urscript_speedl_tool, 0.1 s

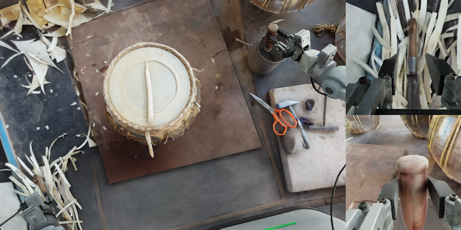R 365 874 447, -52 40 76, 83 0 56, 35. L -491 975 -150, -52 79 31, 78 29 56, 35. Camera 1081, 0 99 16, 100 0 0

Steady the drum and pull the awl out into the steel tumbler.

speedl(in_tool([-0.057, -0.003, 0.020, 0.00, 0.00, 0.00]), a=5) # right
rq_move(255) # right
speedl(in_tool([0.003, -0.013, -0.006, 0.02, -0.01, 0.00]), a=5) # left
rq_move(167) # left
